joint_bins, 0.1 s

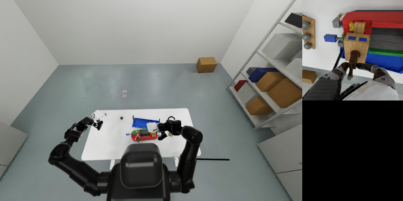R joints 121 -21 -49 91 -112 -20 14, 415 -96 148, 36 -17 -92, -1 98 -19, 12, tips -1 129 191, -1 165 211, -15 121 160, -37 126 155, -59 132 151. L joints -92 61 24 -68 89 1 -18, 511 375 185, 19 -9 -98, 89 -41 21, 72, tips 4 86 198, 5 187 209, 18 115 159, 40 119 155, 62 123 151. Camera -51 -45 1141, 63 -3 -77, -3 -100 2

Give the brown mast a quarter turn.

128 127 127 129 127 128 128 0 128 128 128 128 128 128 128 128 128 128 128 128 128 128 128 128 128 128 128 128 128 128 193 128 128 128 128 128 128 128 128 128 128 128 128 128 128 128
